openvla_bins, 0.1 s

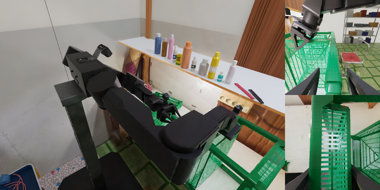R 377 172 684, 41 55 73, 57 47 -68, 56. L 167 122 729, 56 46 -69, -83 32 -46, 49. Camera 900, 0 -83 -56

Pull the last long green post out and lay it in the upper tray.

128 128 128 128 128 128 38 128 128 128 128 128 128 119
